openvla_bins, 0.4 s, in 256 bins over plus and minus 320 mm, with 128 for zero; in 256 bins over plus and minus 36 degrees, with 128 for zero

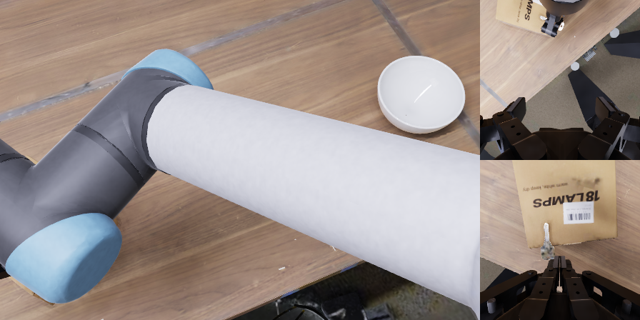R -237 114 670, 1 45 89, 66 -67 34, 1. L -286 165 473, 1 48 87, 95 26 -16, 85. Camera 802, 0 -45 -89

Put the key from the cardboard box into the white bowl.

127 129 128 128 127 126 121 128 128 128 128 128 128 255
